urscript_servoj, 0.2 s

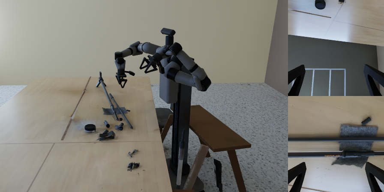R joints -18 82 -16 -142 -21 -47 -86, 312 -192 194, 1 -3 -100, 3 100 -3, 89. L joints 40 69 118 -141 16 -69 -80, 281 257 426, 79 -1 -61, -1 100 -3, 90. Camera 822 1764 833, -32 -88 -34, -94 34 0
servoj([-0.3142, 1.4342, -0.2840, -2.4720, -0.3691, -0.8165, -1.4978]) # right
rq_move(2) # right
servoj([0.6970, 1.2126, 2.0542, -2.4627, 0.2718, -1.1992, -1.3993]) # left
rq_move(1) # left

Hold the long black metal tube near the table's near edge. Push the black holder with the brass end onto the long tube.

servoj([-0.2793, 1.4801, -0.2831, -2.4831, -0.3674, -0.6614, -1.4498]) # right
rq_move(29) # right
servoj([0.6503, 1.1021, 1.8256, -2.4337, 0.0831, -1.3187, -1.1921]) # left
rq_move(19) # left
